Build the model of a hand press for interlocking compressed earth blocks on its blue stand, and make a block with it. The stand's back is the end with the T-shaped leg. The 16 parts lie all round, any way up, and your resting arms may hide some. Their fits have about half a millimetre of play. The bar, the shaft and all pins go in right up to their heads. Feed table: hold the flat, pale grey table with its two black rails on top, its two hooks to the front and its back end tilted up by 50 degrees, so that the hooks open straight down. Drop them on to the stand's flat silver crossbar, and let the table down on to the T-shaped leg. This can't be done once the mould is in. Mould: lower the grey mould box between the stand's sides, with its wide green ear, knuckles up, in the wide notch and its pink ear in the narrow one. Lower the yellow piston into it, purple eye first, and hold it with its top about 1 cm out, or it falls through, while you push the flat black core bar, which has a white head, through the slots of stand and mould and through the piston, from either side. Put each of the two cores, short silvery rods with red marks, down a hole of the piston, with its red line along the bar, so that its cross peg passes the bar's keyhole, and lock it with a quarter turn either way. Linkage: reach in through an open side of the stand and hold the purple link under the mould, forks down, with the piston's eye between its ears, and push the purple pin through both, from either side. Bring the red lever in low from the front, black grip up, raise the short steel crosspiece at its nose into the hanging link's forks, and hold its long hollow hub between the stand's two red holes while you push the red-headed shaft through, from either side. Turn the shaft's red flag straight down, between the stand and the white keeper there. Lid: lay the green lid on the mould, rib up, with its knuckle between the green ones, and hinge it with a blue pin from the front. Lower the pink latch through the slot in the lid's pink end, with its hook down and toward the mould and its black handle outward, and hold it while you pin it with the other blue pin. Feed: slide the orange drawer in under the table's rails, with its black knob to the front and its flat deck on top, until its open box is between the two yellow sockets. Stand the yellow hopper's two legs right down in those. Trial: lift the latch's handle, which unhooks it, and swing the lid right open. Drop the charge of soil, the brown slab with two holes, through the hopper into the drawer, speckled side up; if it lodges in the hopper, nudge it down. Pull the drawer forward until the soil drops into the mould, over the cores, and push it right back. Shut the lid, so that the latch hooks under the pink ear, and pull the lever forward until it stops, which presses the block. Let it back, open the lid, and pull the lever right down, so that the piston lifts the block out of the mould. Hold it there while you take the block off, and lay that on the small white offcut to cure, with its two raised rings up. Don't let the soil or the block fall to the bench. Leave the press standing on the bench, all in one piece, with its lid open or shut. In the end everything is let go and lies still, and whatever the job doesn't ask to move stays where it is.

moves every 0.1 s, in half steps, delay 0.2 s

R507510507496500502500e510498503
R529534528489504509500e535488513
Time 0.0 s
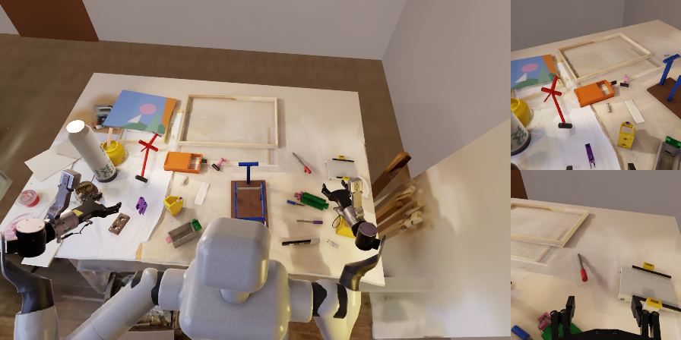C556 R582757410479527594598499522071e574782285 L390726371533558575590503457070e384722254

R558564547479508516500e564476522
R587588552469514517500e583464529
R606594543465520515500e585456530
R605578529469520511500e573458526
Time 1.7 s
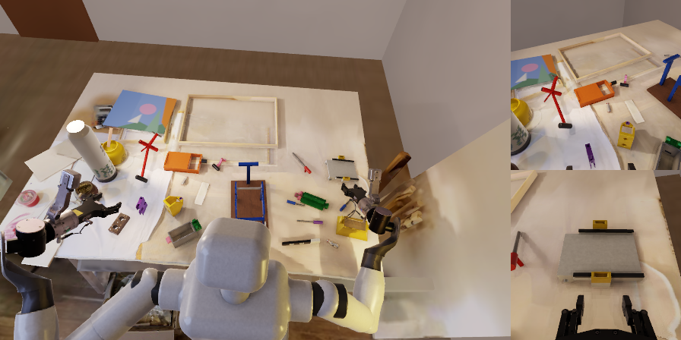C556 R607781424488550586598518504048e594772294 L390726371533558575590503457070e384722254

R495516529
R494514527
R496512524
R496510518500500502490
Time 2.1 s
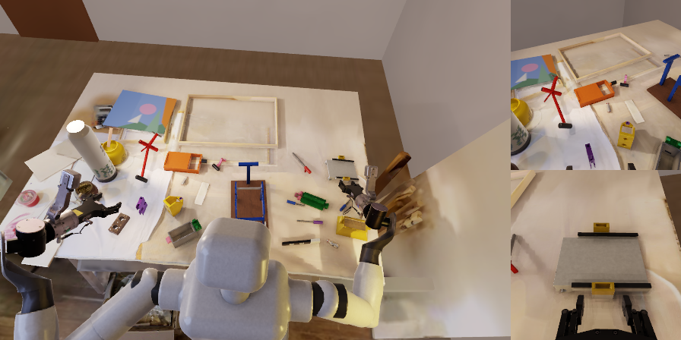C556 R605784429487550586598519504048e595771298 L390726371533558575590503457070e384722254

R497506512500500502490
R499502506502500500493
hold
R498502500500500500477
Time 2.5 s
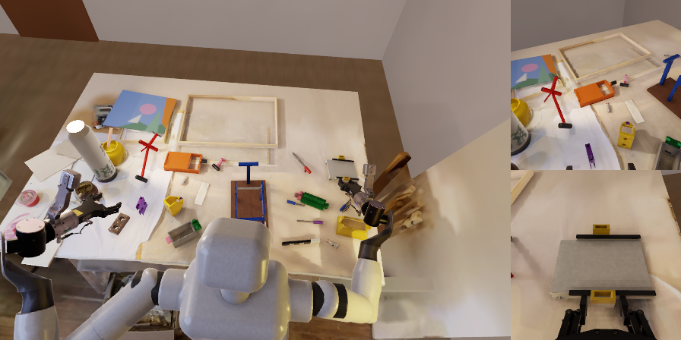C556 R605786432487549586598519504039e594771301 L390726371533558575590503457070e384722254

R498504500500500500477
R498502500500500500485
R498502500500500502489
R498502500498500502489
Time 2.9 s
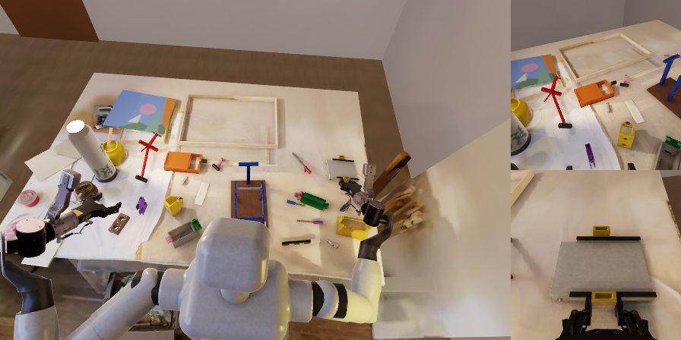C556 R605786433488549586598518504028e594771301 L390726371533558575590503457070e384722254

R500502500498500500489
R500498500
R500496498
R500480498
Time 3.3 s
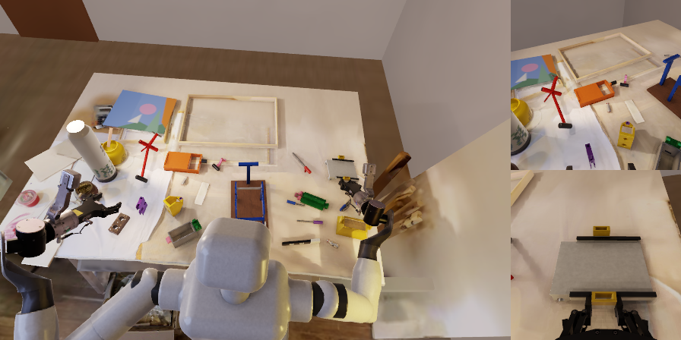C556 R605786433488549586598519504028e594771301 L390726371533558575590503457070e384722254

R500466500
R500438502
R500420504
R500402504e524476520
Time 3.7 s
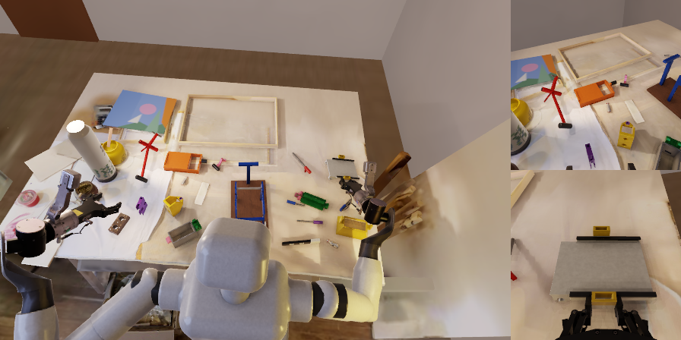C556 R605782432487551585598519503028e595770302 L390726371533558575590503457070e384722254

R502396504e528470524
R502402504
R500410504
R500432502
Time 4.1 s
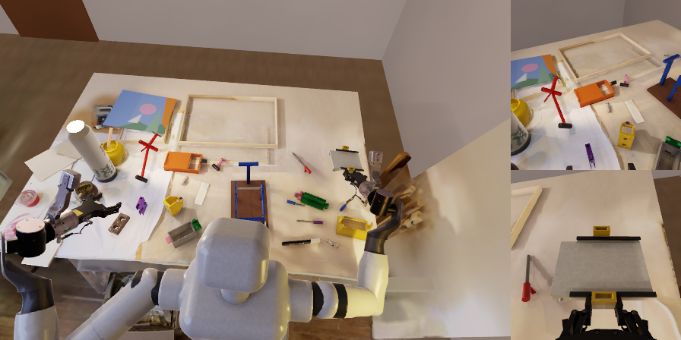C556 R605766432487551585598519503028e599766306 L390726371533558575590503457070e384722254

R502452502e522478504
R500478502e520482494
R504490502
hold
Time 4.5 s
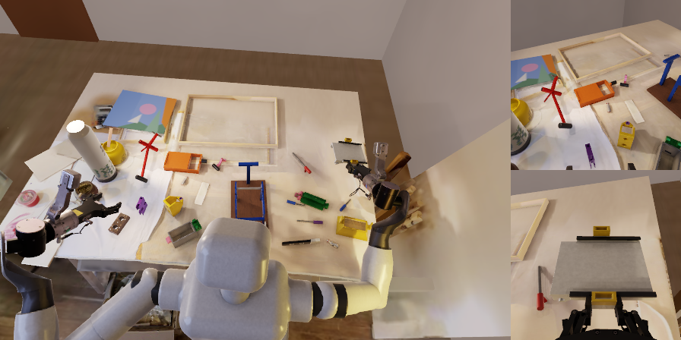C556 R605755432487550586598520503028e601763310 L390726371533558575590503457070e384722254

R500496500
hold
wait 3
R494492505504498500490e500500500
R479476514512492499490e500500502
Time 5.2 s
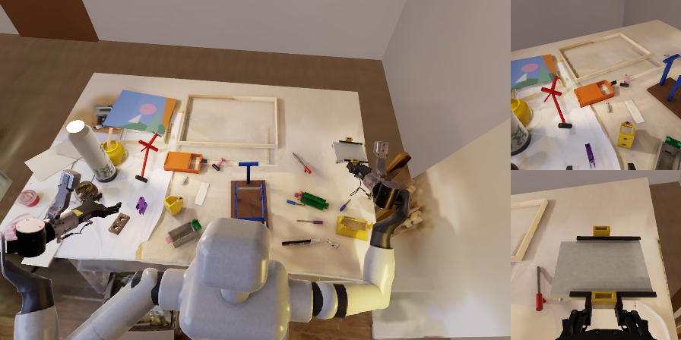C556 R605754433488550586598519503028e603762310 L390726371533558575590503457070e384722254

R456456526520486494490e499498508
R431436536527478491490e499496514
R403416537537470487490e500494518
R380406529543462482490e500492520
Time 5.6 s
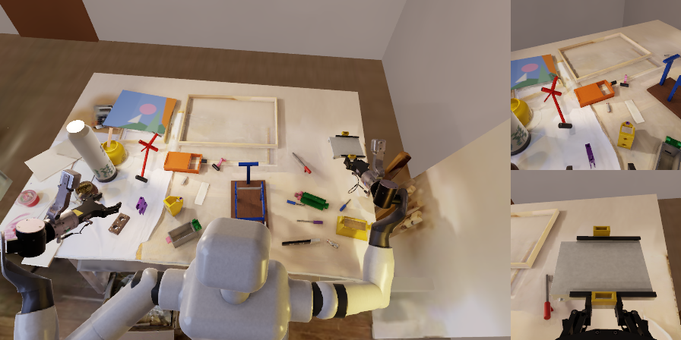C556 R599748436482541589598515512028e603761310 L390726371533558575590503457070e384722254

R357402515546454478490e500492522
R339408495546448472490e498490526
R327422472547442466490e498488526
R321444448545438462490e498488526
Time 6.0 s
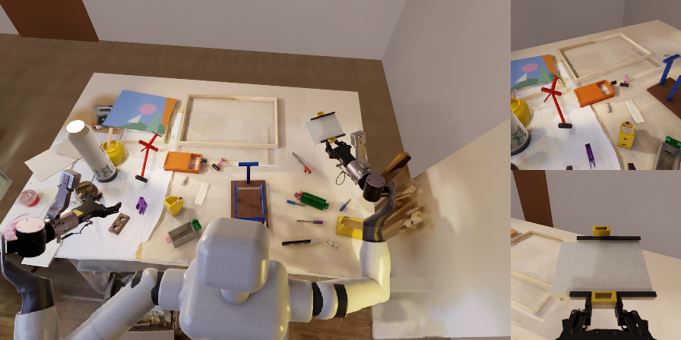C556 R574729441460517590591493541028e603760314 L390726371533558575590503457070e384722254

R327474429542438456490e498488526
R342498416538438452490e498488524
R363522410534442451490e498486524
R390538414530446453490e498488522
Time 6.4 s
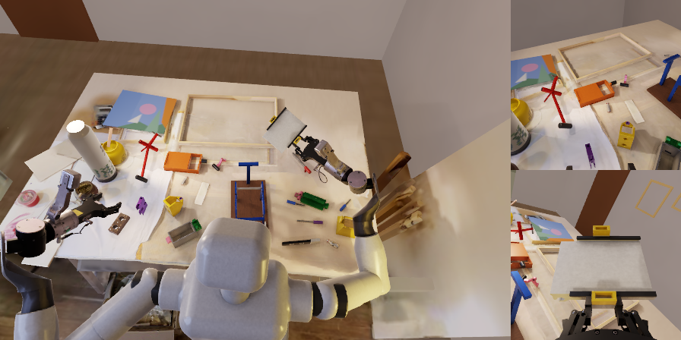C556 R539720429427508568558453567028e602758319 L390726371533558575590503457070e384722254

R415548421526454457490e498490518
R440548437521464462490e499490514
R461540451513472471490e499492512
R480522474509484483490e499494508
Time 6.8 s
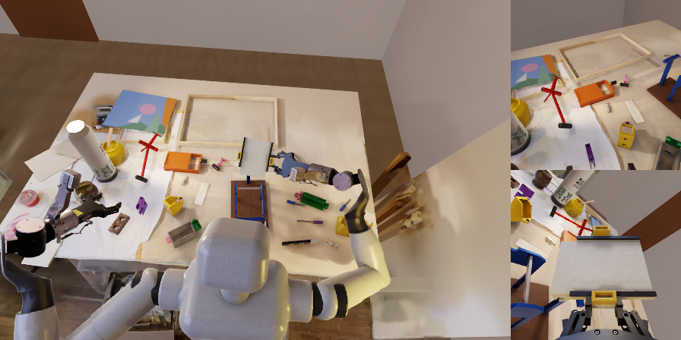C556 R518728412412524542512427568028e602755322 L390726371533558575590503457070e384722254

R491506493503494494490e500498504
hold
hold
hold
